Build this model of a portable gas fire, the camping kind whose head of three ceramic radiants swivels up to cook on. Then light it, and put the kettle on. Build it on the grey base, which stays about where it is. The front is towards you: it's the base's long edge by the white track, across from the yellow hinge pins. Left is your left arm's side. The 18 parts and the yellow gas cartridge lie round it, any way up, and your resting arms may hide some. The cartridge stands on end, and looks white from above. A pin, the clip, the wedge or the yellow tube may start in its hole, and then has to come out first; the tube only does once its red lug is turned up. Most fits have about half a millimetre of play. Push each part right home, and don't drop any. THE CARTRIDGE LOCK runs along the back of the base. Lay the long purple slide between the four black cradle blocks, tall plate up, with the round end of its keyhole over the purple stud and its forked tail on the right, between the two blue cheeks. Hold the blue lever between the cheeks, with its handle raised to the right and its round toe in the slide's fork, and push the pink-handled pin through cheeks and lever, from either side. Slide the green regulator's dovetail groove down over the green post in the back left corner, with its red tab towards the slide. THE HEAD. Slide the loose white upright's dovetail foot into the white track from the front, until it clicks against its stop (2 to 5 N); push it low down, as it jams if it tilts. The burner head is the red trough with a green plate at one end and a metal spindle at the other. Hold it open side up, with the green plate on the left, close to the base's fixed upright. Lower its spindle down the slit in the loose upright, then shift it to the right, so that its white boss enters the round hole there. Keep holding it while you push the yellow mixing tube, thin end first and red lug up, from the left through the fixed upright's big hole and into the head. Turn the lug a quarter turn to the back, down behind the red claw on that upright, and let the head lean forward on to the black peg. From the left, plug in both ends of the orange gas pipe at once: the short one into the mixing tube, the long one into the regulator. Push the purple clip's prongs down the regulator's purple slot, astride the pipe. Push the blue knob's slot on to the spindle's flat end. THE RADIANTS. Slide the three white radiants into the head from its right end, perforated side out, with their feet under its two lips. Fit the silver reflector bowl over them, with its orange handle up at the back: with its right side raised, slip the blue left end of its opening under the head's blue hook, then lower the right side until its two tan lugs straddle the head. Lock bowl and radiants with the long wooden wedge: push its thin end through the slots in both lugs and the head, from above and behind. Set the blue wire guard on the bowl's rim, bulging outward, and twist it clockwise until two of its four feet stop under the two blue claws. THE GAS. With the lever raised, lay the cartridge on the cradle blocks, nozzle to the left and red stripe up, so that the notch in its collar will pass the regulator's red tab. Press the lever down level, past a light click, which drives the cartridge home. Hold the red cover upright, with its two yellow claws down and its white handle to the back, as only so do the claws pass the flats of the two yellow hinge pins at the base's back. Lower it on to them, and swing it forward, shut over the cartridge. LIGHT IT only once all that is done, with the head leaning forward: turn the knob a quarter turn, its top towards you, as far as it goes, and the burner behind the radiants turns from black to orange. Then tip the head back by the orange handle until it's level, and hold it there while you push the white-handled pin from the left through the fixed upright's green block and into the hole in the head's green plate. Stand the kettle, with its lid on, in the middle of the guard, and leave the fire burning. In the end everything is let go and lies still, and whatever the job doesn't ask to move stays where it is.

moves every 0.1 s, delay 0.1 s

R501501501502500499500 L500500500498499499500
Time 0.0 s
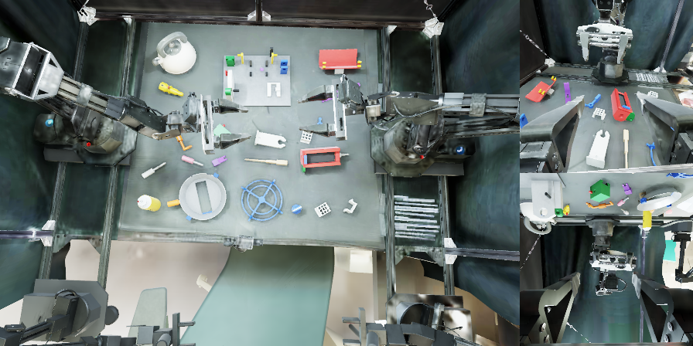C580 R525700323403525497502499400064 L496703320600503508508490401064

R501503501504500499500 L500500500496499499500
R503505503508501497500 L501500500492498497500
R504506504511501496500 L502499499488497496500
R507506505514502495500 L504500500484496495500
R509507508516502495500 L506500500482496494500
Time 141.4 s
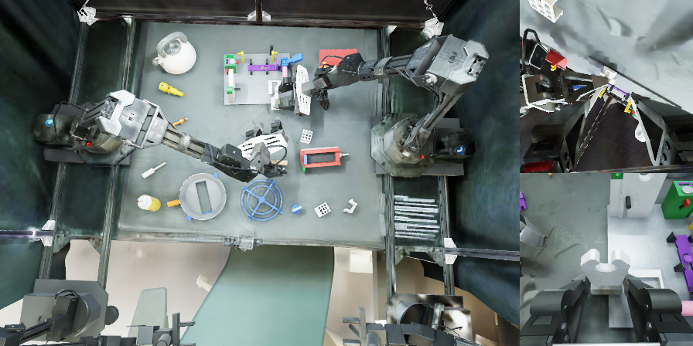C580 R512748353430571498498501600038 L509741335526557578416553489049

R501501501
R501501501
hold
hold
R500501502
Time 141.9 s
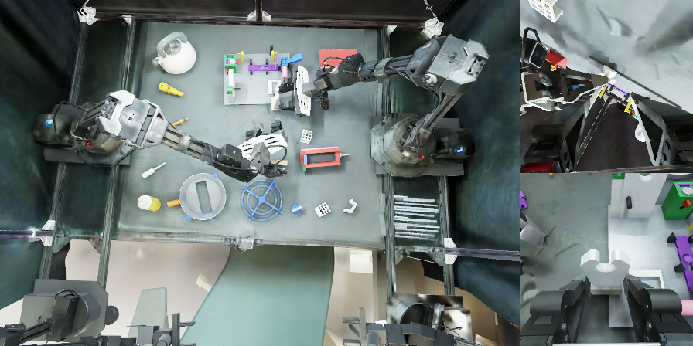C580 R512748353429571498498500600038 L509741335526557578416553489049

R500501502
R500501502
R500501501
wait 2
R500502501
R500501502
R500502503501500500490
R501503504
R500502505
R500502505
R499501505
R499500504
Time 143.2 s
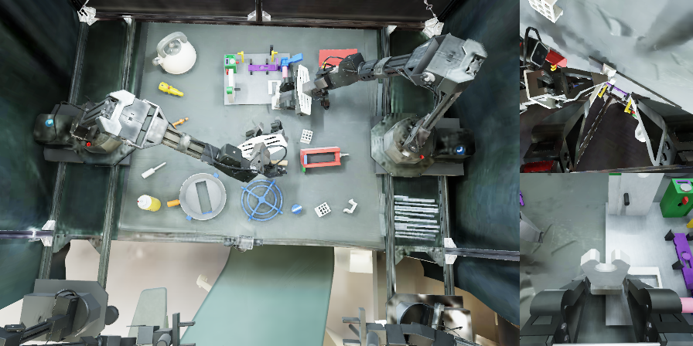C580 R513750354430571499498500600038 L509741335526557578416553489049

R498499503
R498500502
R498499502
R498499502
R498499502
hold
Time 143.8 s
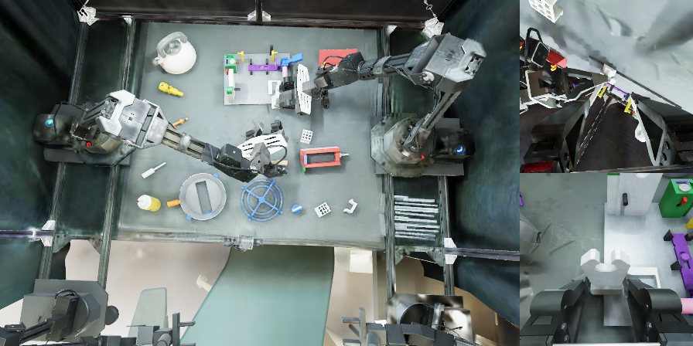C580 R513750355429571499498500600038 L509741335526557578416553489049

hold
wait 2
R500500500500501499490
hold
R500499499
hold
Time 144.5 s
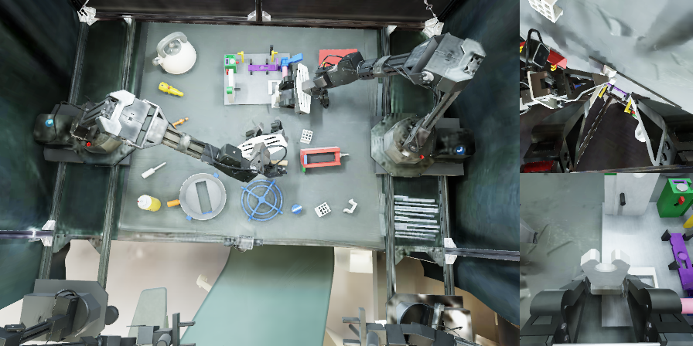C580 R513750355430571499499499600038 L509741335526557578416553489049

R500498498
R500498498
R500498498
R500498498
R500498498
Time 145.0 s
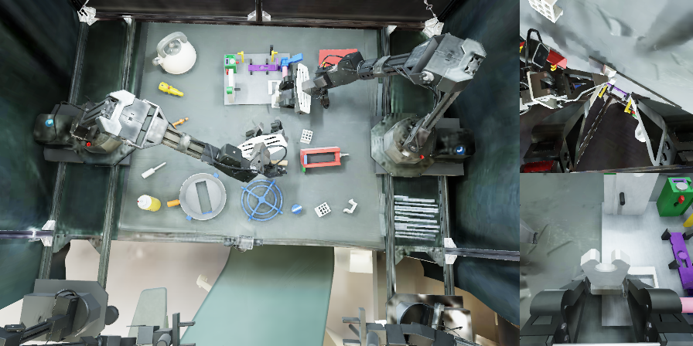C580 R513750355430571499499500600038 L509741335526557578416553489049

R500498498
R499498498
R499498498
hold
hold
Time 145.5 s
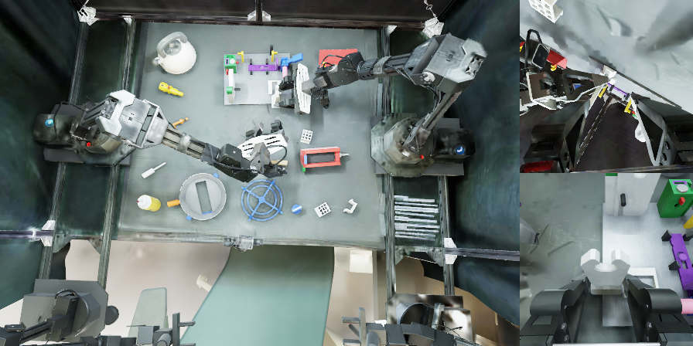C580 R513749355430571500499499600038 L509741335526557578416553489049

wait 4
R501501500
R501501501
R500501502
R500501503
R500501505
R500502507
R500502509
R499502511
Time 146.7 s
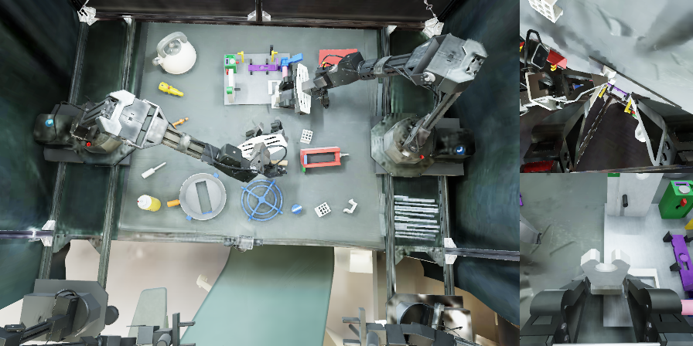C580 R513749355430571499498499600038 L509741335526557578416553489049

R499503513
R498503513
R499503513
R500503515
R500503517
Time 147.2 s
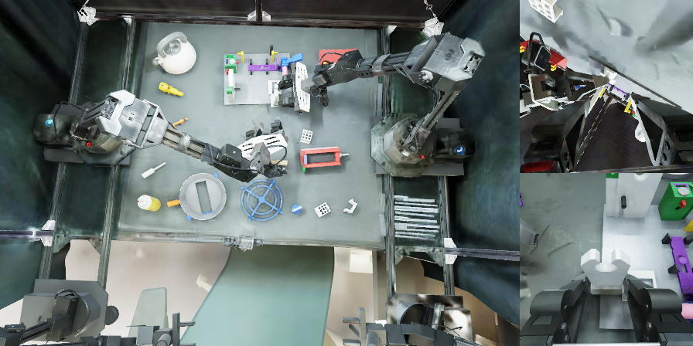C580 R512749356430571498496500600038 L509741335526557578416553489049

R500502517
R501502517
R502502517501503500490
R501501517501503500490
R501501517501504500490
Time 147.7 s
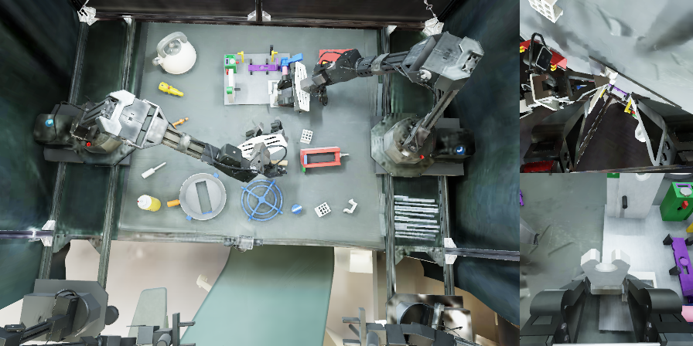C580 R512749356430571496495500600038 L509741335526557578416553489049

R500500500500500500490
R500500500
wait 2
R500500500
R500500499
R500500496
R500499493
R501499491
R502499489
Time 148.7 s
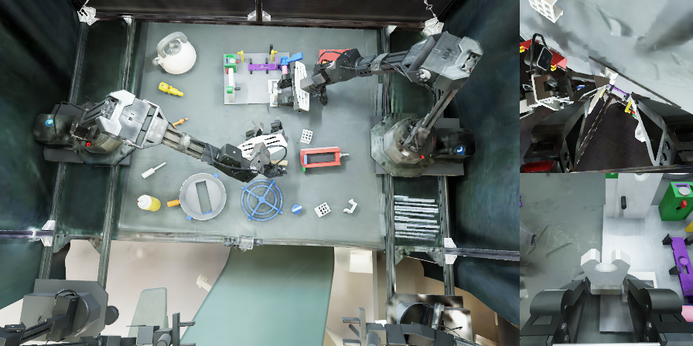C580 R511749356430571497496500600038 L509741335526557578416553489049

R501498488
R501499488
R500499490
R501500491
R501499492
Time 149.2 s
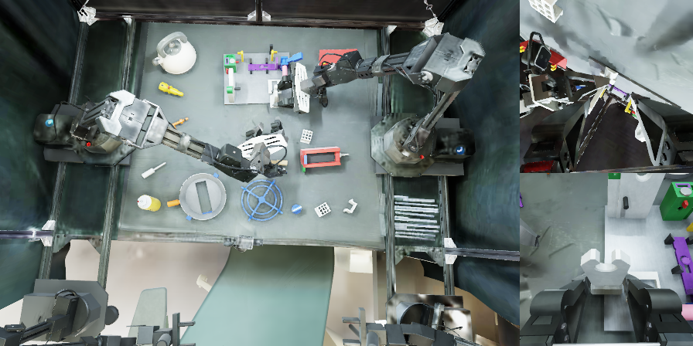C580 R512749355430571498497500600038 L509741335526557578416553489049

R501499492
R501500492
R500500494
R500500497
hold
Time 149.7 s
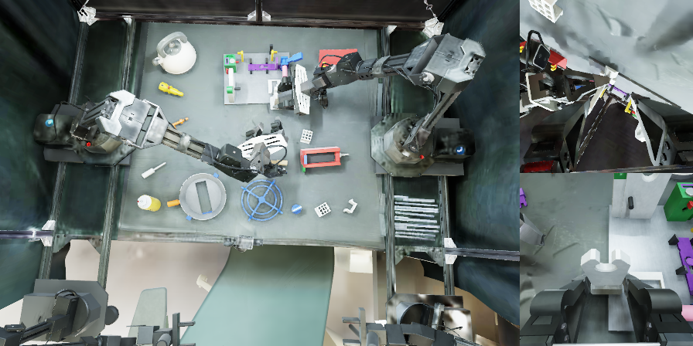C580 R512749353430571497495500600038 L509741335526557578416553489049

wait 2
R501500499
R501499501500501500490
R502500502
R501500503500502500490
R501500503
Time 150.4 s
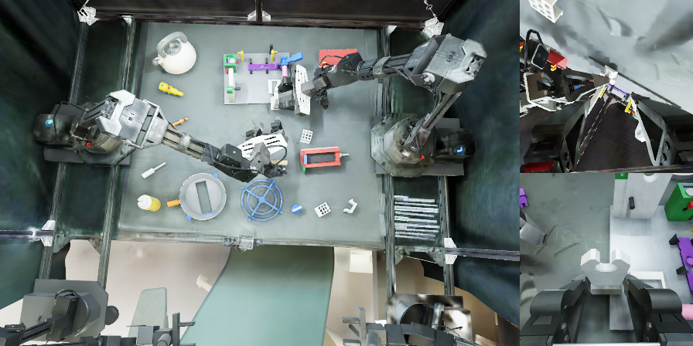C580 R512749353430571497495500600038 L509741335526557578416553489049

R501500503
R501501502
R501501502
R501501502
R501500502
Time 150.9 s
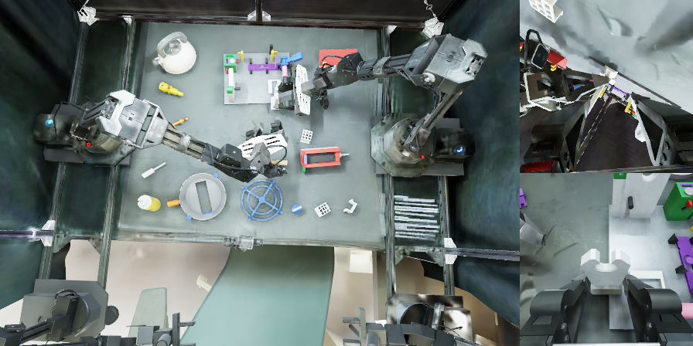C580 R512749353430571498496500600038 L509741335526557578416553489049

R501500502
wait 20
R500501500
R500500502
R499500503501501500490
R499501505
R499501505
R499501504
R498501503
R498501502
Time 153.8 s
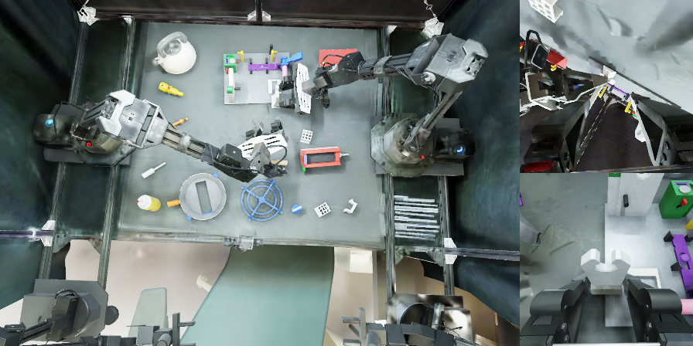C580 R513749355430571499498499600038 L509741335526557578416553489049

R498501502
R498501502
R498501501
hold
hold
hold
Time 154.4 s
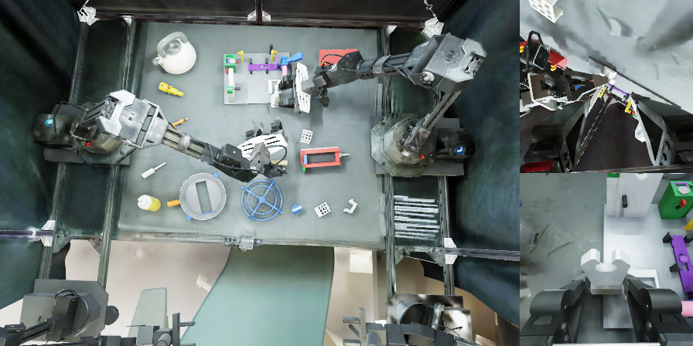C580 R512749355430571499497499600038 L509741335526557578416553489049

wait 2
R500500501
R500501502
R500500503
R500500504
R500500504
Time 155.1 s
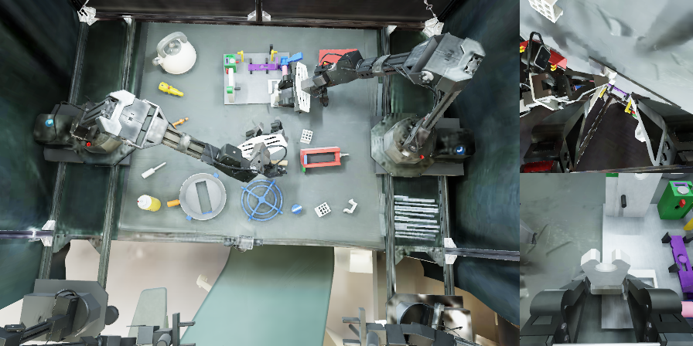C580 R512749356430571499497498600038 L509741335526557578416553489049

R500500505
R499499507
R499499509
R499499510
R499499510
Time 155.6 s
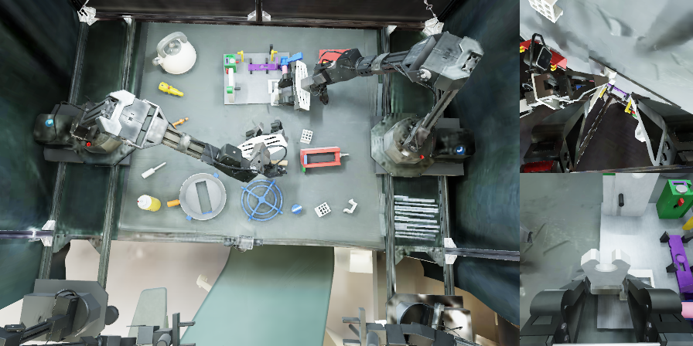C580 R512750357430572498496499600038 L509741335526557578416553489049

R499499511500502501490
R500499512
R500499512
R500499507
R500500504
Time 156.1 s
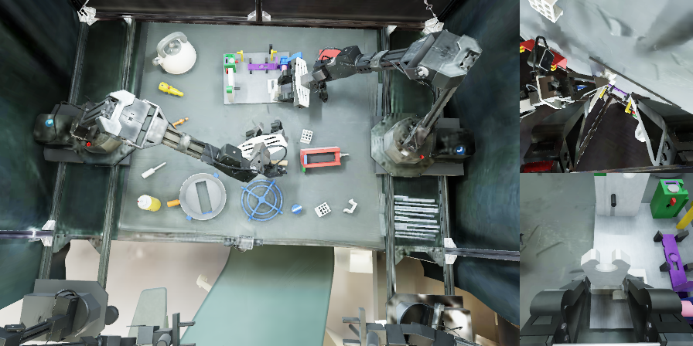C580 R512750360430571498497500600038 L509741335526557578416553489049

R500499503
R501500502
R501500503
R501500503
R500499502
R500499502
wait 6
R501500501500500500515
R500499502500500500515
R501500501500500500513
R499501495
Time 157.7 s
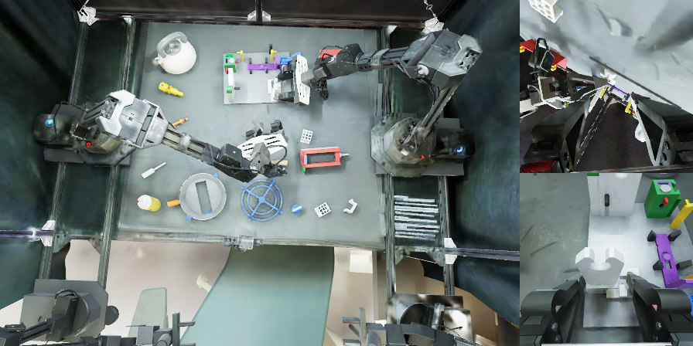C580 R512749362430571500498499600050 L509741335526557578416553489049

R499501494
R499501495
R500501496
R499500496
R500501496
R500501496
R500501498
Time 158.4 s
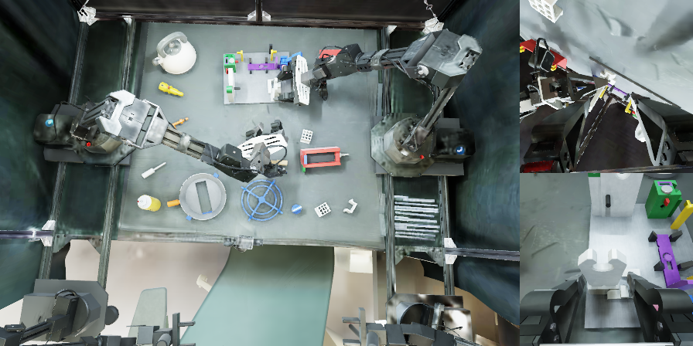C580 R512749362429571499498499600051 L509741335526557578416553489049

R501501498
R501501498
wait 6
R502497500 L501496496499501499500
R505494500 L502494492498502498500
R510487501501499501500 L505484483495503495500
R515481504503498501500 L507474476493504492500
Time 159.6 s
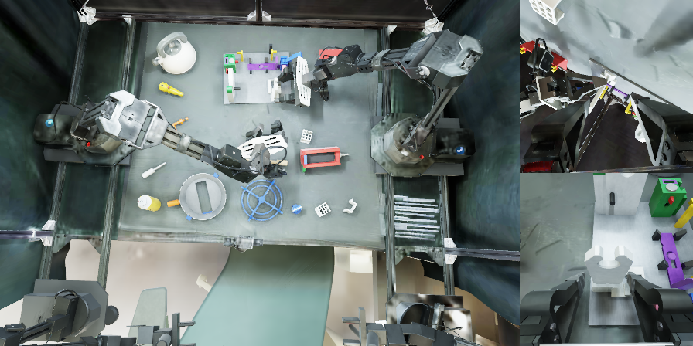C580 R513749360430571498497499600051 L510741335527557578416554490049

R516480505506497501500 L508465472492505490500
R515482506508495501500 L508461471492505489500
R512485505507494501500 L507464476492504489500
R511486505509493501500 L506462479492502489500
R511486506511491501500 L505459479492502489500
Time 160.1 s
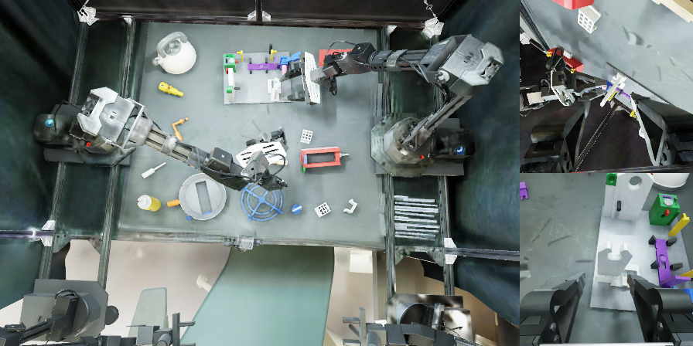C580 R518742360429571498488491599051 L512729323539561569422562490049

R509487505511491501500 L505457481493502488500
R509488505511491501500 L504454483493501487500
R510488504512490501500 L503452484492500487500
R509489505512491500500 L503454486492500488500
R510489505512491500500 L501453491492499488500
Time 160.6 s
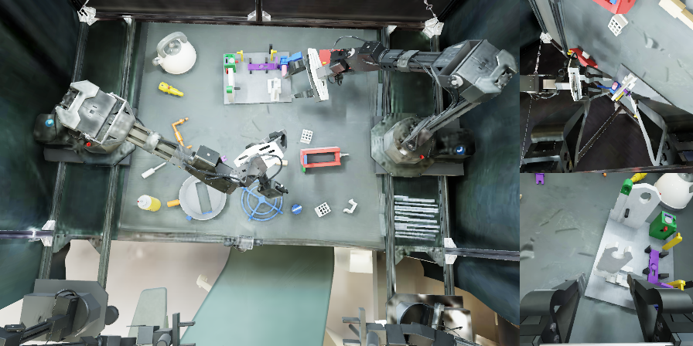C580 R522737360429570498472475593051 L513714316549561563431571484049

R510489504513490500500 L500452495491497487500
R509490505511491500500 L501456497492497488500
R509490504512490500500 L501456503491495488460
R510489504515488500500 L501455508489493487460
R508491504511492500500 L501464509491494489464
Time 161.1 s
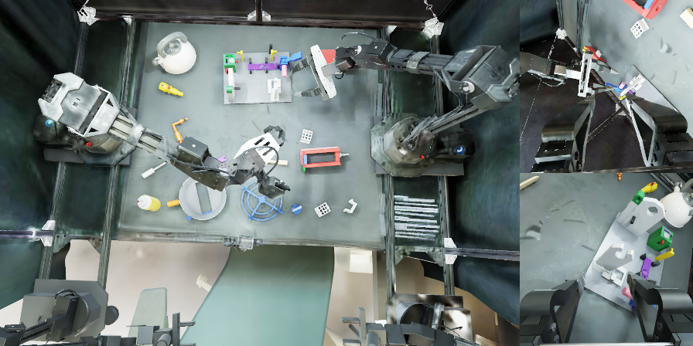C580 R525733359430571499457459581051 L513699313555560558443578474027

R508491504511491500500 L501466517490492489484
R509491504514489499500 L501467521488490489500
R511490504516487499500 L501464525486488488500
R511489504516487499500 L501465527486488488500
R511490504516486499500 L501470528486487488500
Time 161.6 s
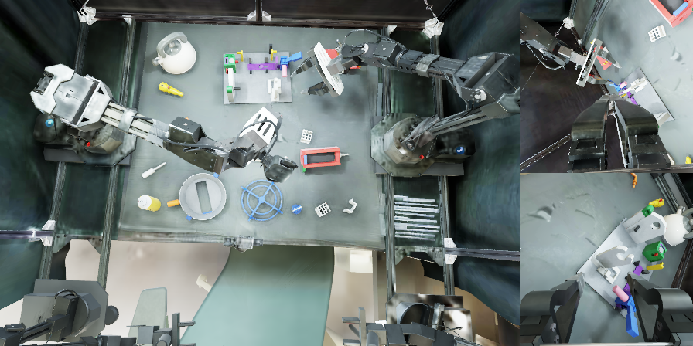C580 R529729359430572500443445561051 L514687320556562556459579454000

R510490504517486498500 L500473528485487489500
R510492504517486498460 L501478527485487490500
R509492503516486498460 L501480527485487490500
R510492503516486498462 L501485527485487490500
R509492503516486497481 L502488526485487491500
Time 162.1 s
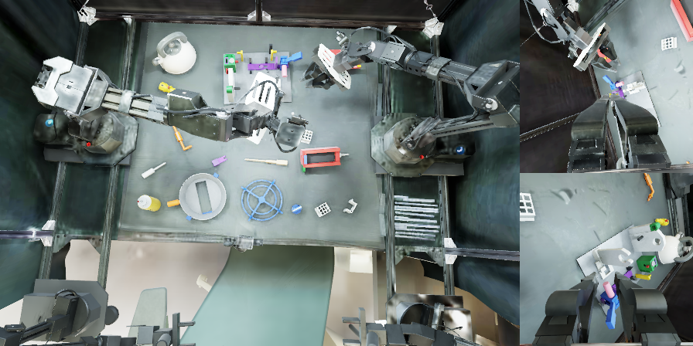C580 R532726358432574501430435531011 L515680330553566553479571432000

R509493504516486497500 L502493527484486492500
R508492503516485497500 L503497528483485493500
R507492504517485497500 L505507527483485495500
R506491504517485497500 L506513527484485496500
R505491504516485497500 L506518526484485497500
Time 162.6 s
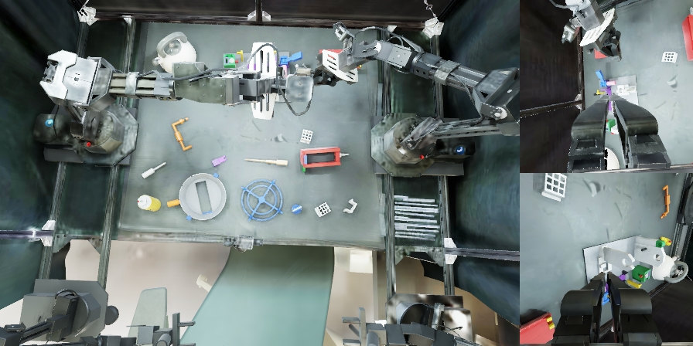C580 R537724357436577502423436498000 L515679341548574547501553415000

R504491504516484497500 L505521525484485498500
R503491503516484497500 L504527524483485500500
R502490503517483497500 L504530524483485501500
R501490503517483497500 L503533523483485502500
R501490502516483497500 L502535522483485502500
